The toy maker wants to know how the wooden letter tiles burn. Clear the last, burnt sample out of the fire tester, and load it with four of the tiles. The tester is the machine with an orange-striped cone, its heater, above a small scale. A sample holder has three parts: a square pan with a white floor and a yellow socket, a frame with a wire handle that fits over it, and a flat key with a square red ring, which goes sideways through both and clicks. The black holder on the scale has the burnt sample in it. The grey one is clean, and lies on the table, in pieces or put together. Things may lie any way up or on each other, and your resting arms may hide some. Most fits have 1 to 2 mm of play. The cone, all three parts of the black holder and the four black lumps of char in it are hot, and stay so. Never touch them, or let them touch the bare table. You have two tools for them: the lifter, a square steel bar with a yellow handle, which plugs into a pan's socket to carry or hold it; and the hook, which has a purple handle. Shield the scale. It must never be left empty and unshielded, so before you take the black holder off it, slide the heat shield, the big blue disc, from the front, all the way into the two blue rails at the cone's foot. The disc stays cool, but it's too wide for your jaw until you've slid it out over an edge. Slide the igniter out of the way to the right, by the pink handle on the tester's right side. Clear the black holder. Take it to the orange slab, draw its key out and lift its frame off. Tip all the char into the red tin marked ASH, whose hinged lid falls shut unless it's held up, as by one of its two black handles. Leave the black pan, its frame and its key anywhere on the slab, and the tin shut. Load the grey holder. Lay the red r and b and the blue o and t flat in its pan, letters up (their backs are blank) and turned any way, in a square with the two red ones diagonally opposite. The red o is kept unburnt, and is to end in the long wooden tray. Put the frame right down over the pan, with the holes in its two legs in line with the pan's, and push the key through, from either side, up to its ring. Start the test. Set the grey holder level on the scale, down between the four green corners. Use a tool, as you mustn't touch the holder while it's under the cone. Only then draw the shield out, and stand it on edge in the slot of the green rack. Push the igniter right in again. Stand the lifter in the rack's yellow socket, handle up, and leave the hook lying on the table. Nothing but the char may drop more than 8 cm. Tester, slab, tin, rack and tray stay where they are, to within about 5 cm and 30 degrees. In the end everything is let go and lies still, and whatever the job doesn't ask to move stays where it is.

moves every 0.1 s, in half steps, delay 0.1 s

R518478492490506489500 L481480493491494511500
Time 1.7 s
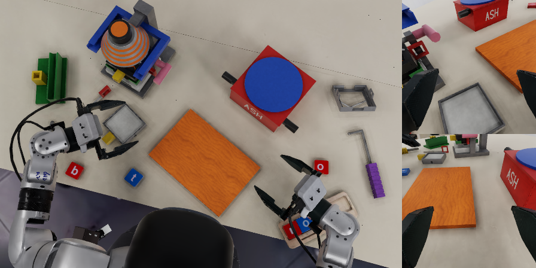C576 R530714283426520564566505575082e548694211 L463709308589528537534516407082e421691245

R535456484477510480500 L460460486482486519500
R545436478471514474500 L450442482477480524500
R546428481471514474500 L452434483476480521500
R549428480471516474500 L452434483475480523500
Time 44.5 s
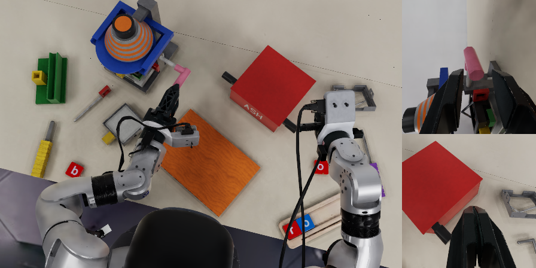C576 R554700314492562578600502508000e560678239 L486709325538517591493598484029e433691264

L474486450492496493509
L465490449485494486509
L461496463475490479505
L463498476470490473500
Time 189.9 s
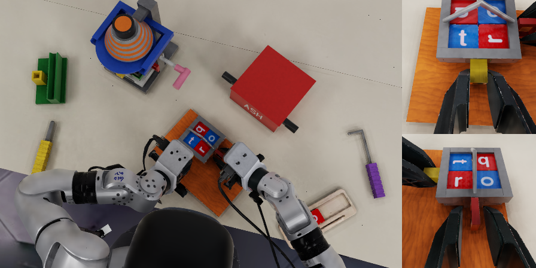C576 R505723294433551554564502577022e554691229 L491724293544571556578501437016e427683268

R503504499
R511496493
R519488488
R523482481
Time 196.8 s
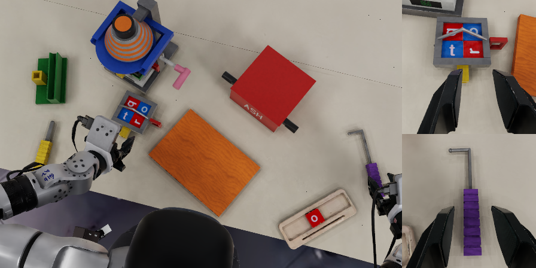C576 R591722283486561578599501516039e562679221 L460715304539566564588493453031e410659255

L537474517520516474500e495548474
L523468520522514474500e497550466
L502466524525508477500e499550455
L479468525526502483500e500548444
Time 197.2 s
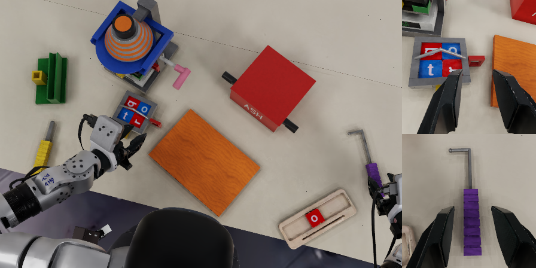C576 R591722283486561578599501516039e562679221 L466712306555552566582482446031e410668249

L454472524525496489500e504544438
L426480519523490497500e507538430
L402490509519482504500e511532423
L381498497514476511500e514522420
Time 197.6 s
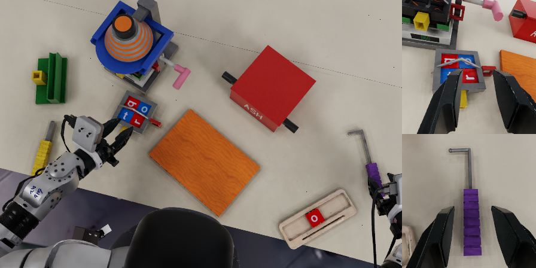C576 R591722283486561578599501516039e562679221 L457709308555538574583480448031e411676237

L368504480509474517500e519514421
L361510464503472523500e522506423
L362512451497472524500e524500428
L368514441493472524500e524496435
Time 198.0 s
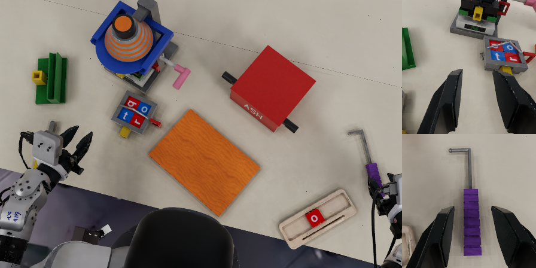C576 R591722283486561578599501516039e562679221 L435711304538539584592488463031e414679223

L381512437490474522500e524492444
L400508437488478521500e520490454
L425506446488484516500e516490465
L451504462491490511500e510492478
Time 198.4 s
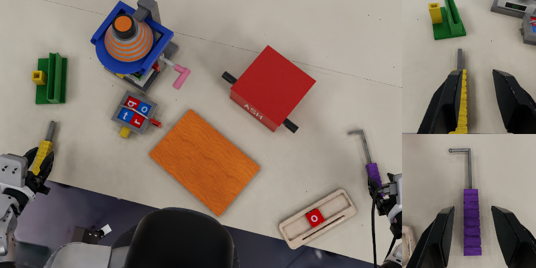C576 R591722283486561578599501516039e562679221 L415713294520547586598497478031e418679214

L475502479494496506500e504496489
L488502488
L493504491
L495504492
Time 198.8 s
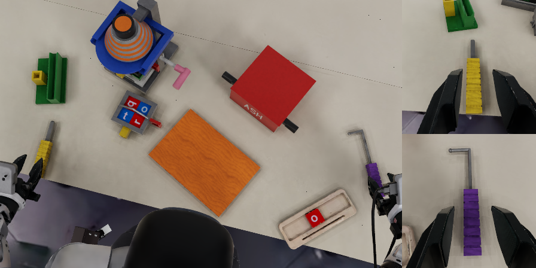C576 R591722283486561578599501516039e562679221 L411713291517549586598499481031e419678212

L495504492
L495502492
L497502494
L499502495
